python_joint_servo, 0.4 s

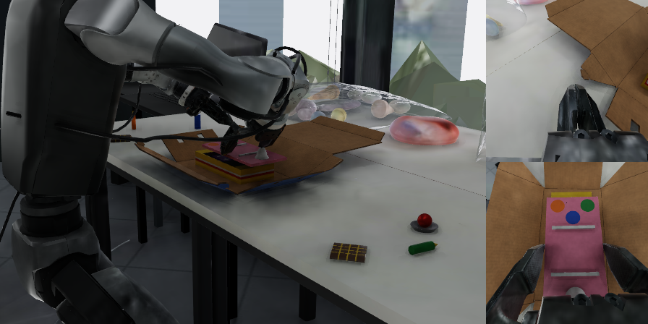R joints -60 -51 53 -2 31 30 55, 278 -32 53, -2 68 -73, 100 2 -1, 74. L joints -41 50 -18 29 -29 19 -48, 386 182 47, 57 -60 -56, -72 -69 0, 0. Camera -313 -909 326, 54 80 -27, 83 -56 0
right.servo_j([-1.051, -0.885, 0.918, -0.041, 0.544, 0.528, 0.966])
right.gripper.move(0.074)
left.servo_j([-0.707, 0.876, -0.322, 0.507, -0.498, 0.326, -0.843])
left.gripper.move(0.000)

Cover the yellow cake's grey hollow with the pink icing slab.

right.servo_j([-1.072, -0.806, 0.937, -0.045, 0.540, 0.594, 0.907])
right.gripper.move(0.063)
